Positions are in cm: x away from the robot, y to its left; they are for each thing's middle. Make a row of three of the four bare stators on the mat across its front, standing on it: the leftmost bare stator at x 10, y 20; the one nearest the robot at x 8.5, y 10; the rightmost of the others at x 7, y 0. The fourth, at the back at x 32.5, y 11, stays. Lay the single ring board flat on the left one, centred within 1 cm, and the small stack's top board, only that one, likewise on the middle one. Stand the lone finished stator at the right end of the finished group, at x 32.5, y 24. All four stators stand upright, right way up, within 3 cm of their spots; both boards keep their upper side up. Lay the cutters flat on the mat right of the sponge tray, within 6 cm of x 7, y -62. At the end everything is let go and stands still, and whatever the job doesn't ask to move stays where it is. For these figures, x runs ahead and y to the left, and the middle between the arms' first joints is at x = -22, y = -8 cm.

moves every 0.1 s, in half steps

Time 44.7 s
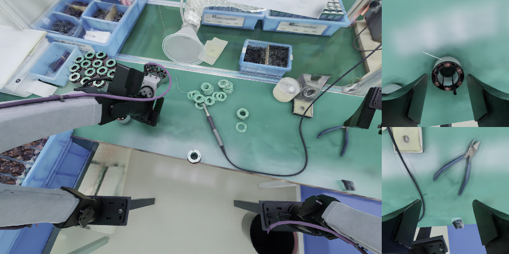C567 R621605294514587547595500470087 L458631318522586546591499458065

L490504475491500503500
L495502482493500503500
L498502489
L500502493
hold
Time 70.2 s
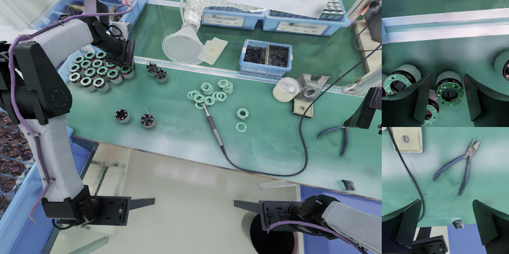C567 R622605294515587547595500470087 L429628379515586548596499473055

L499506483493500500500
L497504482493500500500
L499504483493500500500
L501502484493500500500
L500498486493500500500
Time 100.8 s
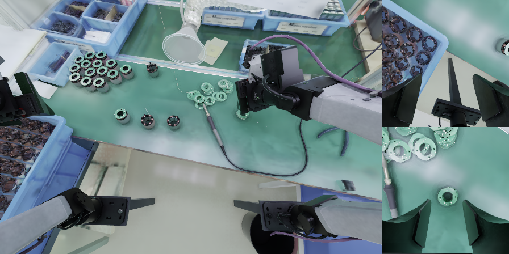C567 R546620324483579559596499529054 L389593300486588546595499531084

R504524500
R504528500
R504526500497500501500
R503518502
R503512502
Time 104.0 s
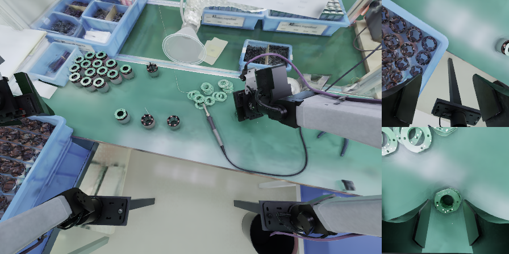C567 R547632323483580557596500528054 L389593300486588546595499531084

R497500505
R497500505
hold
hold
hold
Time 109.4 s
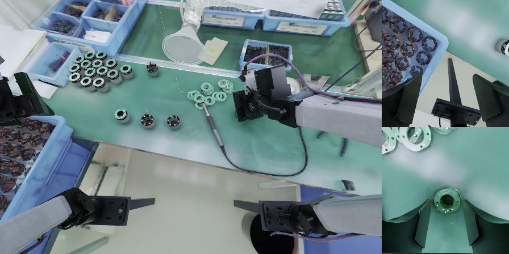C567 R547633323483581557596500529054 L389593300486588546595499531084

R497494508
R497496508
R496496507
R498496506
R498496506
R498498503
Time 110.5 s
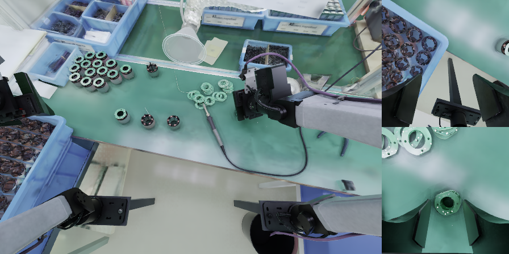C567 R546632324483579558596500529050 L389593300486588546595499531084

R501500498500500500480
R501500498500500500488
R501500498500500500492
R501500498500500500492
R501500498500500500492
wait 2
R501494498
R501488498
R501478498
R501468498
R498452496
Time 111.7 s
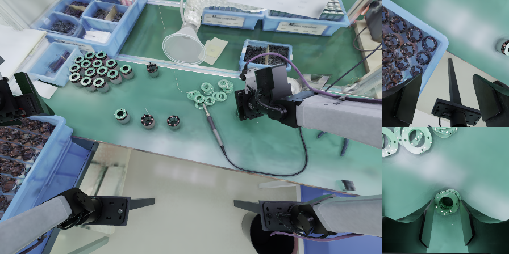C567 R547632323483580558596500529042 L389593300486588546595499531084

R495436497
R488434497
R479440491
R476460482
R478470479
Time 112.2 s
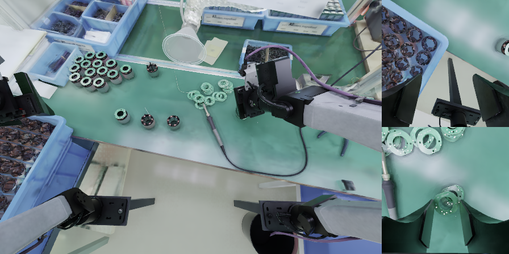C567 R544625321481579558595500532042 L389593300486588546595499531084

R483476482497506501490
R485476483499508502490
R490478489500508500490
R492478490502508501490
R493480488500508500490
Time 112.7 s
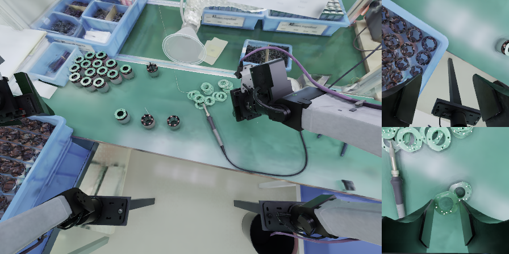C567 R541624319481580557595500532042 L389593300486588546595499531084

R491482487500508500490
R491484485500506500490
R492486483500506500490
R494488484500506500490
R500490486498508499490
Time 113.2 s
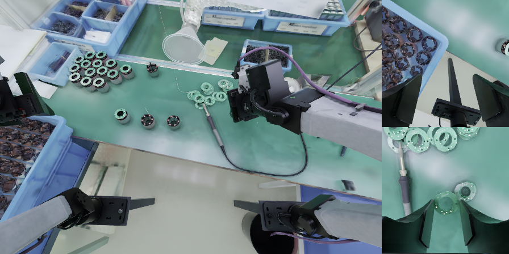C567 R538623317480579558595500532042 L389593300486588546595499531084

R504494486497508498490
R506496487496508500490
R508494488497506501490
R505494489498506499490
R505494489498506499490
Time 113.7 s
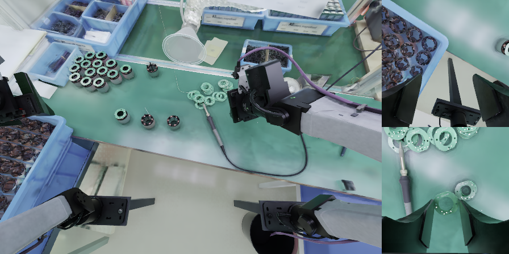C567 R538622317481579558595500531042 L389593300486588546595499531084

R505496492
R504500493
R503502495
hold
hold
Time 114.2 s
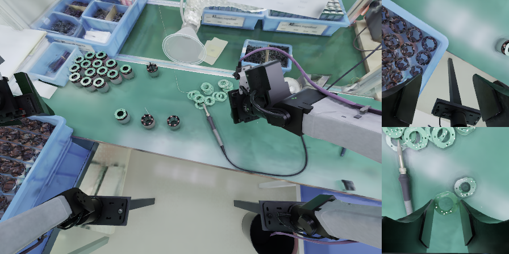C567 R538622316483580558596500529042 L389593300486588546595499531084

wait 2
R498490499
R496478500500496500490
R476468501500490500490
R452460505502486501490
R424458511503480502490
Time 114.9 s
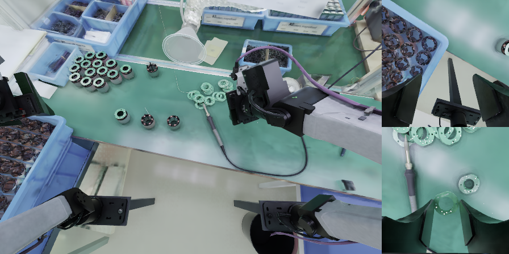C567 R535619314480580556594500533042 L389593300486588546595499531084

R412464515503478502490
R411482512500478500490
R411500509497480498490
R412506508497480498490
R411504509498480499490
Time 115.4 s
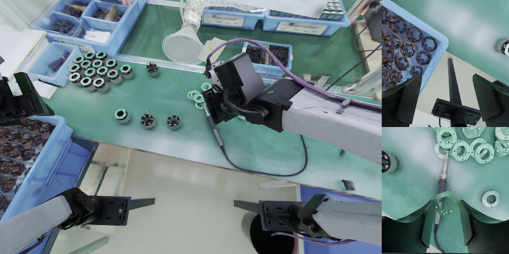C567 R517615313471579554588500547042 L389593300486588546595499531084

R409502513498480499490
R408502514500480500490
R406504513498478499490
R406508509498478499490
R405508508498476499490
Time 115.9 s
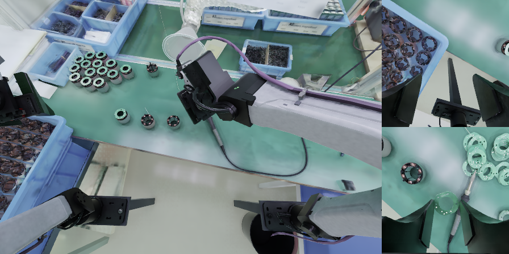C567 R500614314465579550582500557042 L389593300486588546595499531084

R404510505498474499490
R404510505498474499490
R402512504497472498490
R404514502497472498490
R403516500497470498490
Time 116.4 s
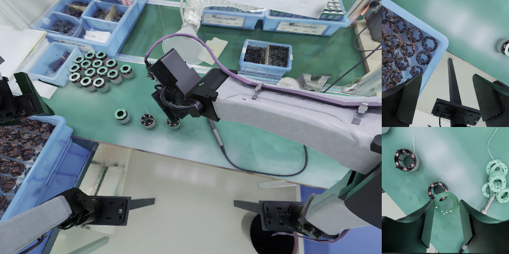C567 R483613315459578547575499567042 L389593300486588546595499531084

R414520497495470497490
R419520496495472497490
R431524496495474497490
R437524498495476497490
R446526496495478497490
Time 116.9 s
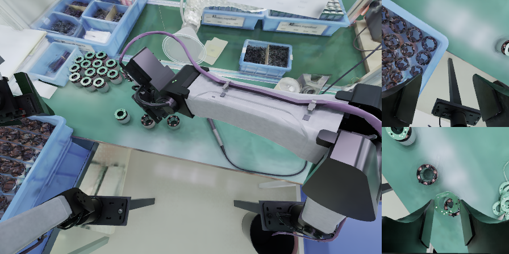C567 R470613315454578542567499574042 L389593300486588546595499531084

R450526496495480497490
R453528496495482497490
R454530497494482498490
R464530496496484500490
R469532497496484500490
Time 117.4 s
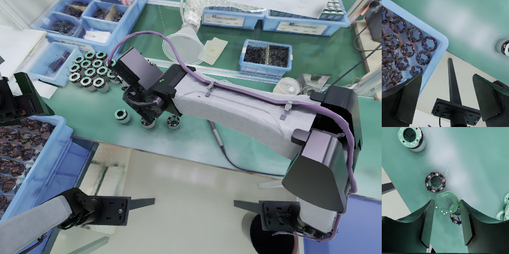C567 R465614314453579540563499577042 L389593300486588546595499531084

R469530497497484498490
R465530499496484500490
R463534498496486500490
R466536497496486500490
R469536497496486500490
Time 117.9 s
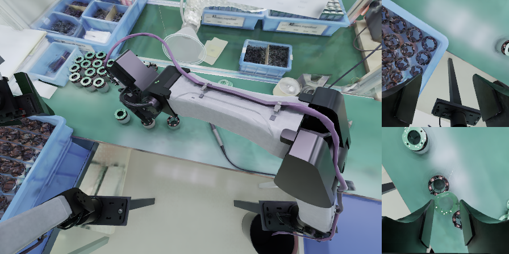C567 R462615314452579538561499579042 L389593300486588546595499531084

R472532499496486500490
R476528501496488500490
R478524500497488501490
R479524499496490500490
R481526500496490500490
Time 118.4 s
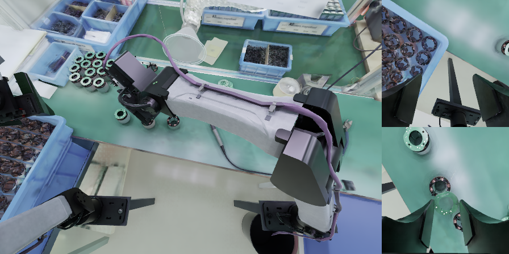C567 R461616314452579538561499580042 L389593300486588546595499531084

R481526500496490500490
R485524497497490498490
R491516499498494499490
R493504500
R496494500
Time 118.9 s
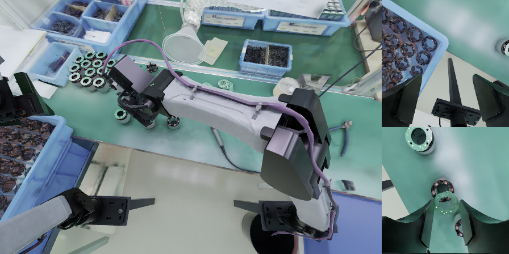C567 R459620314451580534557500582042 L389593300486588546595499531084

R497494501
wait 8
R493500503
R487504506
R481508507
R480516509
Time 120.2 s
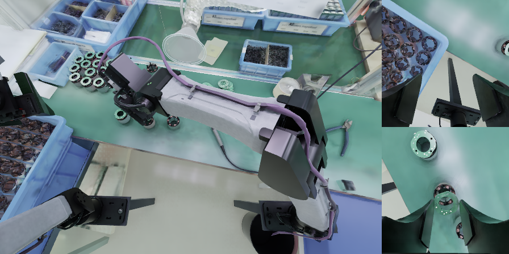C567 R456618314449579535556500583042 L389593300486588546595499531084

R491524503
R495526504
R498526503
R496524502
R499528502
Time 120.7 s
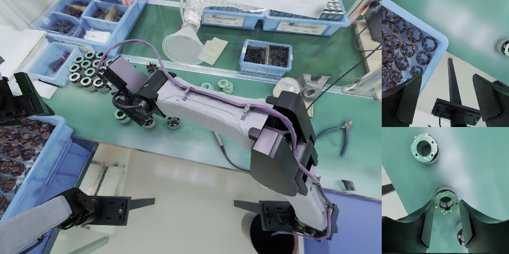C567 R455621315449579534556500583042 L389593300486588546595499531084

R501530503
R501526503
R501524503
R501522503
R501522503
R501522503
R501522503
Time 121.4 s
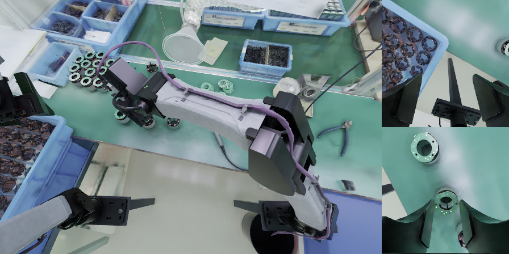C567 R454622315449579534556500583042 L389593300486588546595499531084

R503522502
R503516502
R504510500
R504508500
R506508499
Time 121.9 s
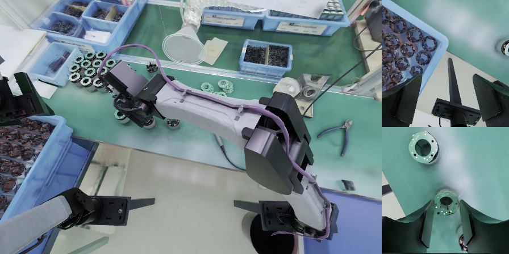C567 R454624315450579534556500583042 L389593300486588546595499531084

R504506500
R503504499
hold
hold
R502500501500500500514
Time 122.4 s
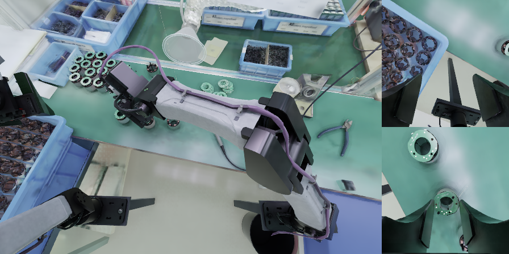C567 R454624315450580534557501583043 L389593300486588546595499531084

R502500501500500500513
R502500501500500500510
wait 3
R502486501
R502472501
R502446501
R502420501
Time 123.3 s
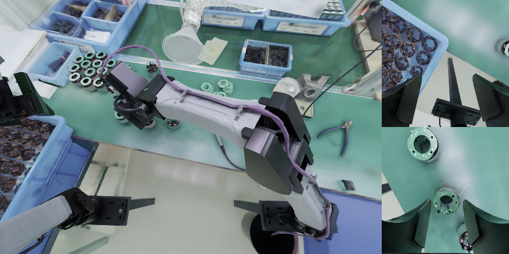C567 R454623314451580533557501582054 L389593300486588546595499531084

R509396497502502501510
R520390491502504501510
R548406474499504497513
R565400466500506500508
R573396461502506504510
